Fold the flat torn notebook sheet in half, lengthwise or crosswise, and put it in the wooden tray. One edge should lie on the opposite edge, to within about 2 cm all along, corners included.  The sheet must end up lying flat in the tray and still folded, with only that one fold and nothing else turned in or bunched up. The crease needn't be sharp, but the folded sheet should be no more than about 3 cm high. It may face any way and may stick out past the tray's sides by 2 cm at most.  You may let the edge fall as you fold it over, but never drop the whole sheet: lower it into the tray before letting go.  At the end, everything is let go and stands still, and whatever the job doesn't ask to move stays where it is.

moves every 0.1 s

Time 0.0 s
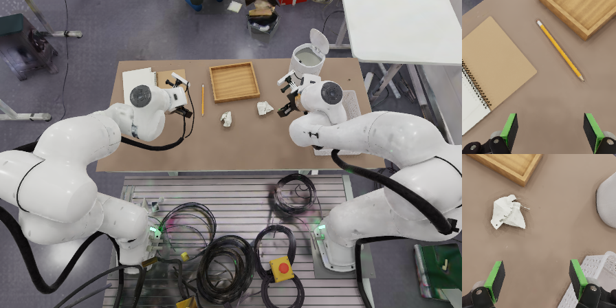C565 R559744422481586548578484560082e609636299 L447747421516587546586510450082e403637298

L486500505499507504460
L472499511497513508460
L476498510497508505460
L481498510498509505463
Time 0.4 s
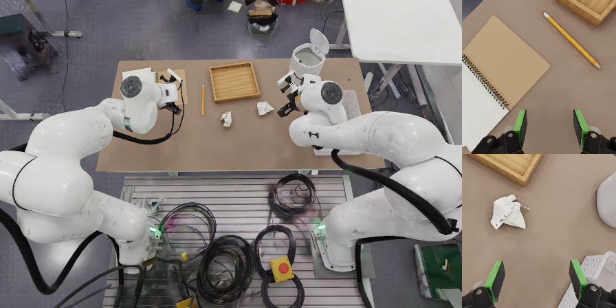C565 R559744422481586548578484560082e609636299 L439747424515590542578516439055e400637299

L478500509498514508473
L476499510498509506482
L479497510497509505492
L477500509497513507500
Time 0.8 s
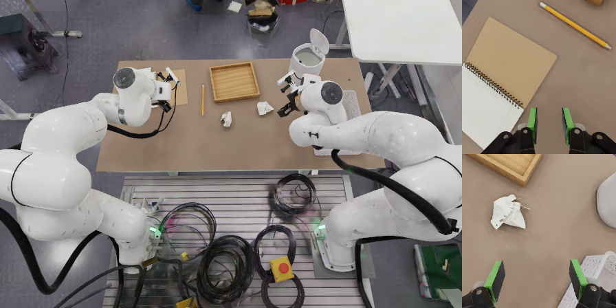C565 R559744422481586548578484560082e609636299 L430747427512592537564521426032e399637302

L476499510498508506500
L478498510498509506500
L477499509497514508500
L476499510497509505500
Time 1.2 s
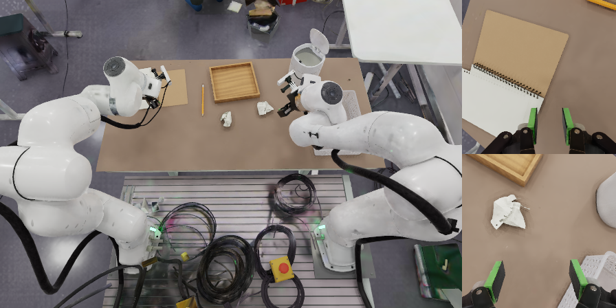C565 R559744422481586548578484560082e609636299 L419746431509594532550523416032e398637305

L478498510498508506500
L476500510498513508500
L476499509498509506500
L480498508498508505500
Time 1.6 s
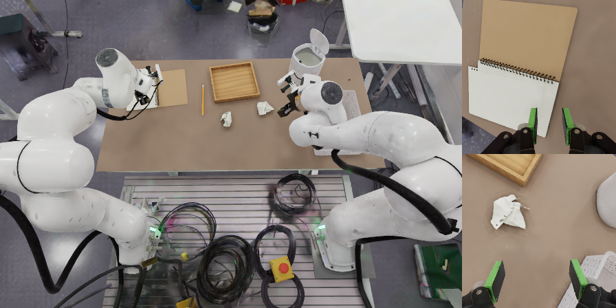C565 R559744422481586548578484560082e609636299 L410746435504596528535525410032e398637309

L484499507498510505500
L476499510498509506500
L486499506498505503500
L492499503499504503500
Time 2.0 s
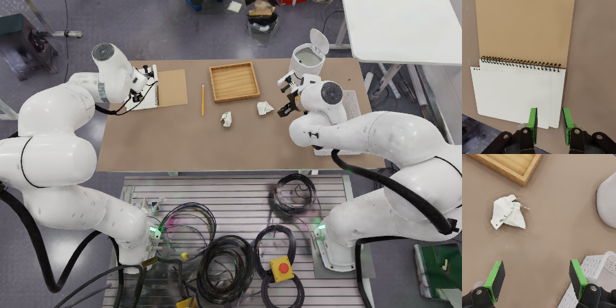C565 R559744422481586548578484560082e609636299 L404746437501597526523525406032e398638312

L490499504499505503500
L487499505499504503500
L490500504499503502500
L493499503499503502500
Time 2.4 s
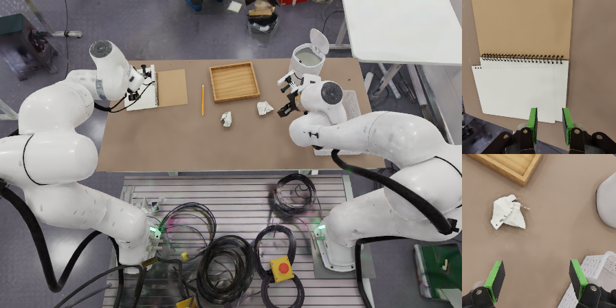C565 R559744422481586548578484560082e609636299 L400746439499597524517524404032e399638314

L492500503499503502500
L492499504499503502500
L492499503499503502500
L495499502
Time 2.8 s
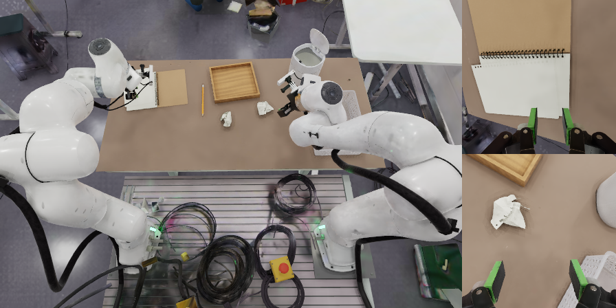C565 R559744422481586548578484560082e609636299 L397745440498597523512523404032e399638315

L497500501
hold
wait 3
L498508501495498499500
L497518503490495499500
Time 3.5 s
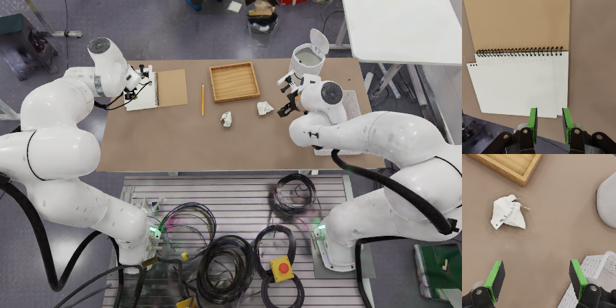C565 R559744422481586548578484560082e609636299 L396748440498598519515519403032e400639318

L498526506488494498500
L500527507489494498500
L500515502493496498500
L499511502496499499500
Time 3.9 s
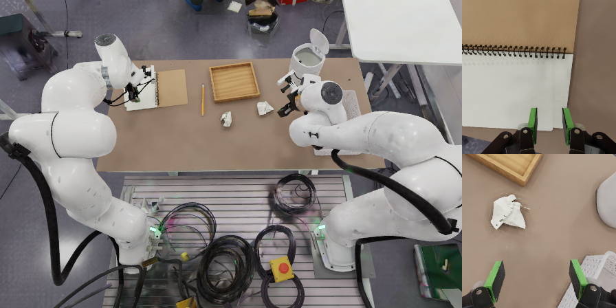C565 R559744422481586548578484560082e609636299 L396757442499600505522505402032e405642330

L500512500497499499500
L499518501497499499500
L500514503498500499500
L501508502
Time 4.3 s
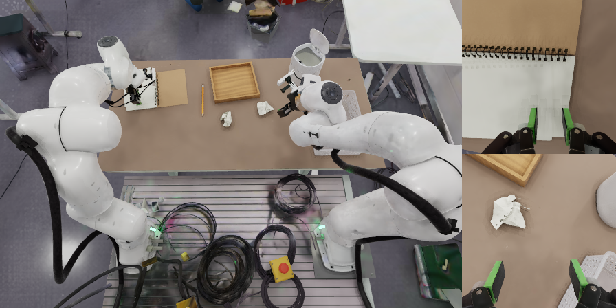C565 R559744422481586548578484560082e609636299 L395763442500600501522502403032e406644335

L500506501499500500500
L500508501
L500508501
L500507501499499499500
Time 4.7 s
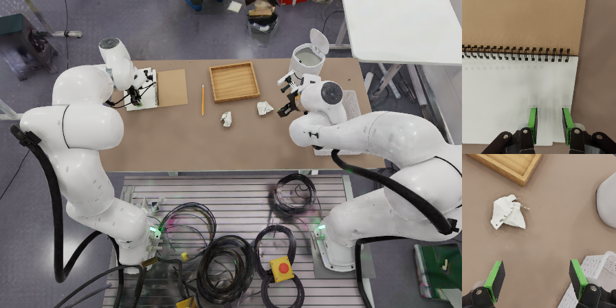C565 R559744422481586548578484560082e609636299 L395766442499600500522500403032e407645336

L501506500
L501504501
hold
hold
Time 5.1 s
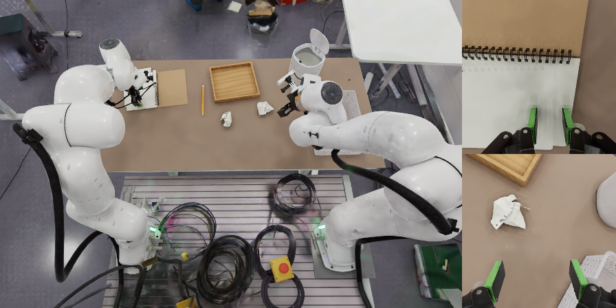C565 R559744422481586548578484560082e609636299 L395767442500600500523500403032e407645338

hold
hold
L500500500500500500467
L500500500500500500467
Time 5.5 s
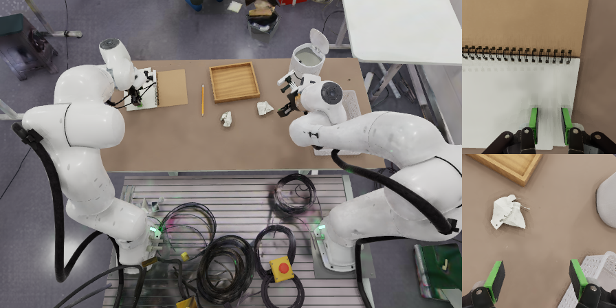C565 R559744422481586548578484560082e609636299 L395767442500600500523500403025e407645338

L500500500500500500470
L500500500500500500480
L500500500500500500489
L500500500500500500491
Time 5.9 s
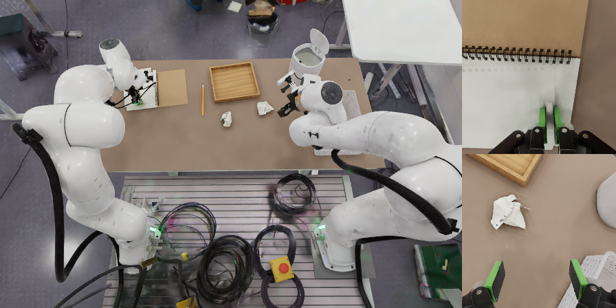C565 R559744422481586548578484560082e609636299 L395767442500600500523500403009e407645337

L499484502502500500491
L499469505504500501491
L498458507505500501491
L499461506504500502491
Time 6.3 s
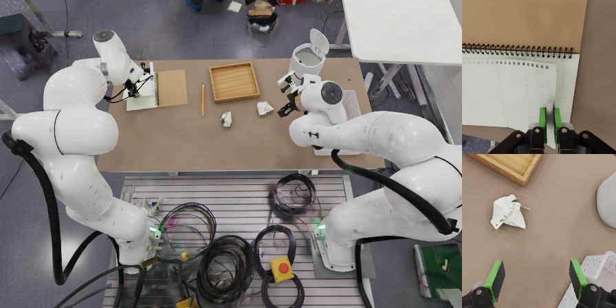C565 R559744422481586548578484560082e609636299 L395754445499600506522506403009e405642331

L499462510504500502491
L500459511504500502491
L499453511505500502491
L499453511505499502491
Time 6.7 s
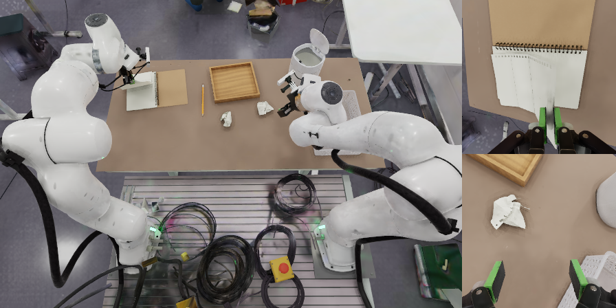C565 R559744422481586548578484560082e609636299 L395736450497599514522514403009e403640325

L504452511506499502491
L507451512505500502491
L512451511505500502491
L514451511505500501491
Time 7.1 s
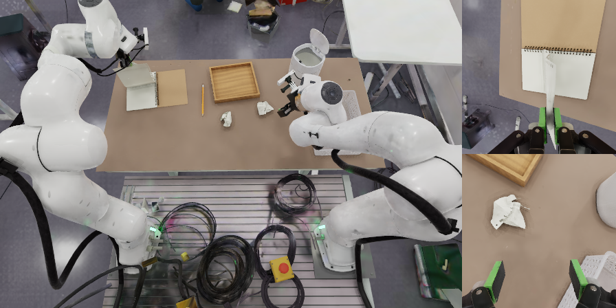C565 R559744422481586548578484560082e609636299 L399715455495597523521523405009e402639321

L509473505503499501491
L502494500
L498505500
hold
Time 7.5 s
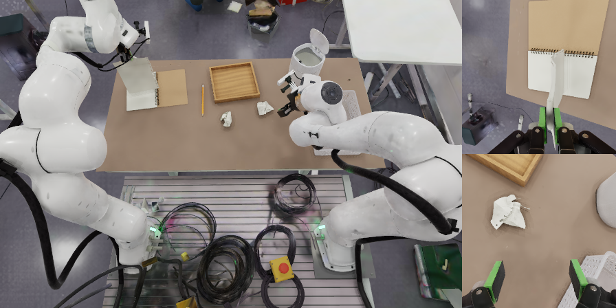C565 R559744422481586548578484560082e609636299 L400711456494597524522525406009e402639320

hold
hold
hold
hold
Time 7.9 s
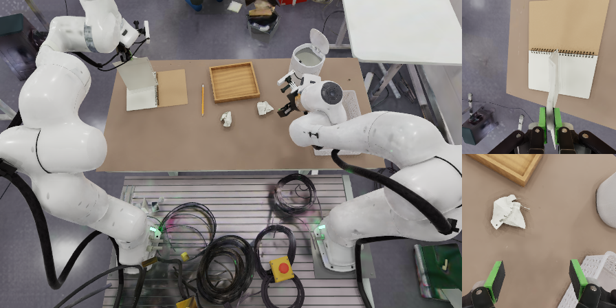C565 R559744422481586548578484560082e609636299 L400711456494597524522525406009e402639320

hold
hold
hold
hold
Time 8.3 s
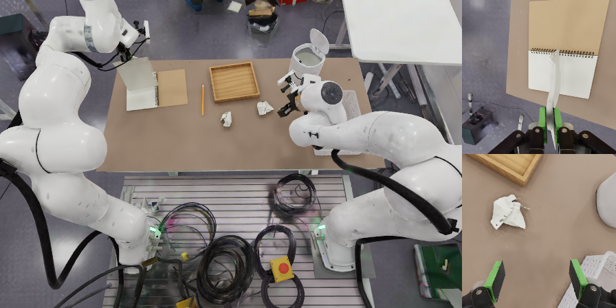C565 R559744422481586548578484560082e609636299 L400711456494597524522524406009e402639320

hold
hold
hold
L511497491501501500491
L523494482
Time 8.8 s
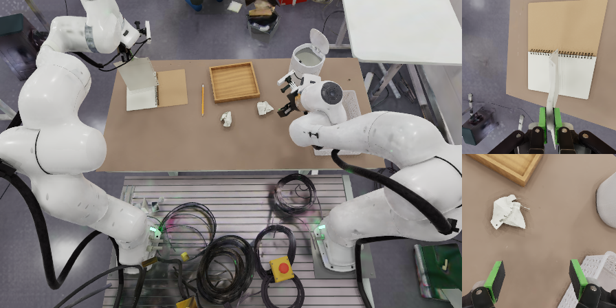C565 R559744422481586548578484560082e609636299 L403710454494597524522525406009e402639319

L531492475502501500491
L517496484
L517498488
L524497488502501501491
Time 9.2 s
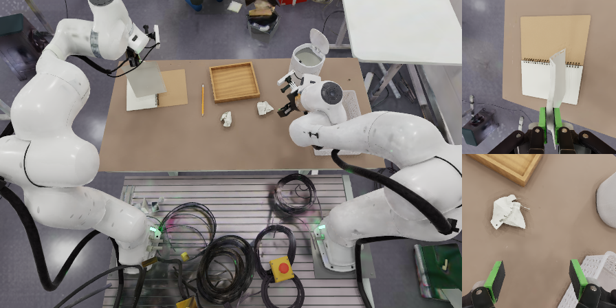C565 R559744422481586548578484560082e609636299 L412708448494597526521526406009e400638312

L534494481
L520496486
L518499492
L527499495501500500491
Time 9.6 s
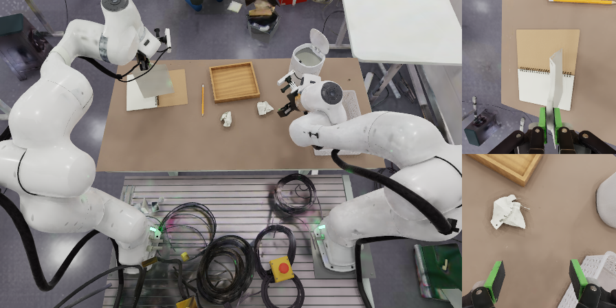C565 R559744422481586548578484560082e609636299 L423706443494596527520528406009e400637308

L539497492502501500491
L522498494
L519500498
L526501501501501500491
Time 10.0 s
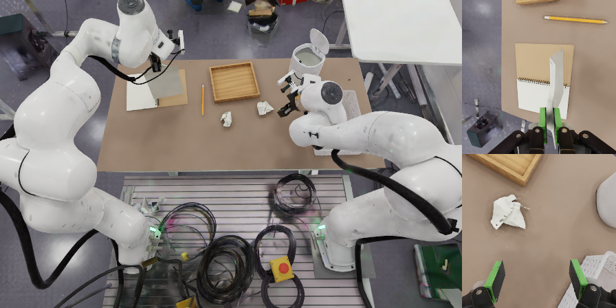C565 R559744422481586548578484560082e609636299 L434706441494596529519529406009e401637307

L539501502502501500491
L524500502
L520500502
L527499503502501500491
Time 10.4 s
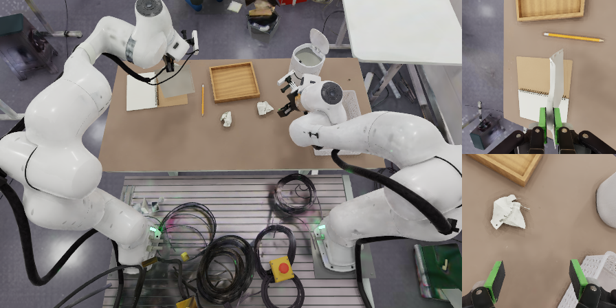C565 R559744422481586548578484560082e609636299 L446706442494595531518531407009e404637310

L539501503
L525501503
L520500503
L527499503501500501491
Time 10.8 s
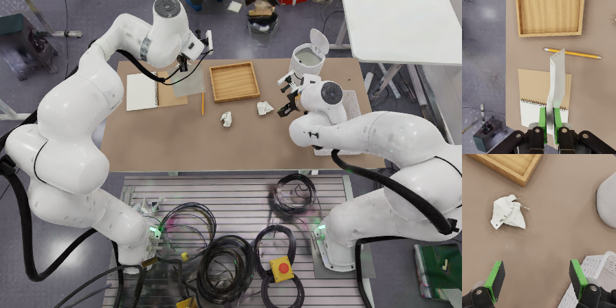C565 R559744422481586548578484560082e609636299 L458706443494595532517533407009e408638314

L539501503
L525502503
L519500504501501500491
L525499503
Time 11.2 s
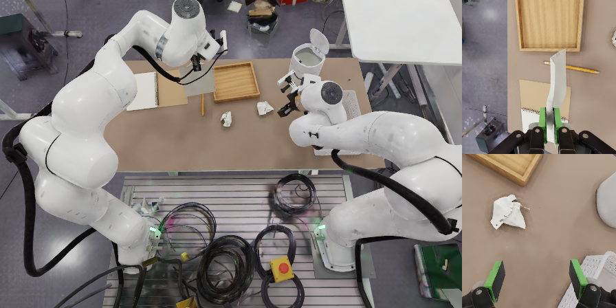C565 R559744422481586548578484560082e609636299 L469706444494594533516534407009e412639319

L538501503
L525502504
L521500504
L527500502
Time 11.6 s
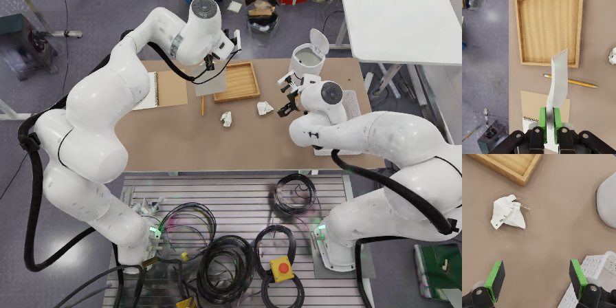C565 R559744422481586548578484560082e609636299 L481707445494594534516534407009e417641324

L538503502
L537506505
L532505506
L527503504
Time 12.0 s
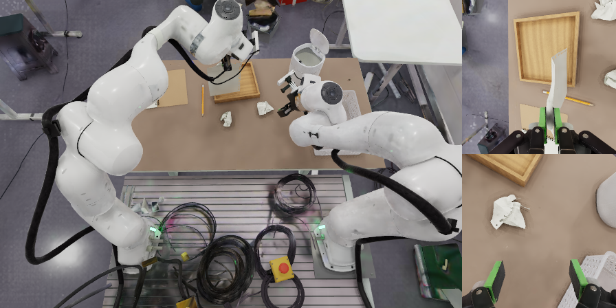C565 R559744422481586548578484560082e609636299 L496709447494594534516534407009e424645331

L526509506
L526514509
L518512507
L511515511
